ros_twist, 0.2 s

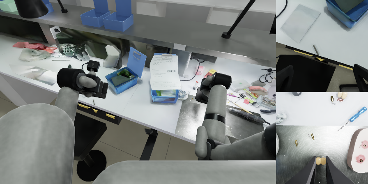R 550 -293 37, 39 -15 -91, -38 -93 -1, 15. L 510 263 160, 61 10 -79, -6 -98 -18, 89. Base. Camera 65 61 605, 70 0 -72, 0 -100 0

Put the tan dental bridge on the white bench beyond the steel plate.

right_twist: {linear: {x: -0.003, y: -0.007, z: 0.001}, angular: {x: -0.03, y: 0.01, z: -0.01}}
right_gripper: {position: 0.009}
left_twist: {linear: {x: 0.000, y: 0.000, z: 0.000}, angular: {x: 0.00, y: 0.00, z: 0.00}}
left_gripper: {position: 0.089}
cmd_vel: {linear: {x: 0.000, y: 0.000}, angular: {z: 0.00}}
